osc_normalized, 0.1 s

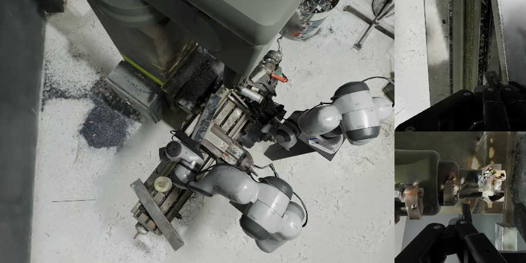R 453 -149 105, 99 -17 0, 0 0 -100, 46. L 564 325 53, 0 0 -100, -100 -1 0, 0. Camera 414 355 1410, 11 -14 -98, -79 -61 0

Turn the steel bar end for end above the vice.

[0.000, 0.000, 0.000, 0.000, 0.000, 0.000, -0.05, -0.109, -0.027, 0.002, 0.000, 0.000, 0.000, 0.99]
